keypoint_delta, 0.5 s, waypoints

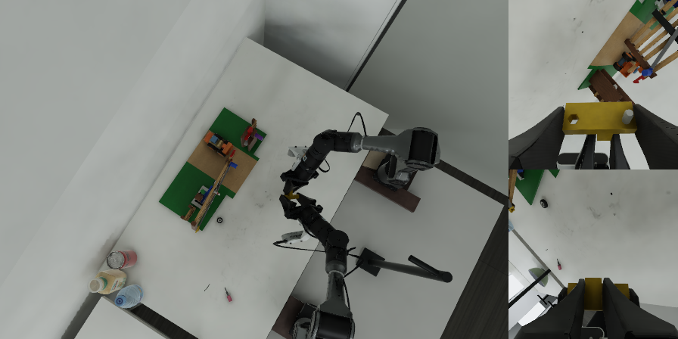R 113 1305 154, -42 72 -56, 80 58 15, 14. L 118 1313 129, -53 55 65, -79 -59 -14, 60. Camera 1440, 0 99 17, 100 0 0

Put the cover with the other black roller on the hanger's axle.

R500500500503503501497497499 L500499501484490496514512501
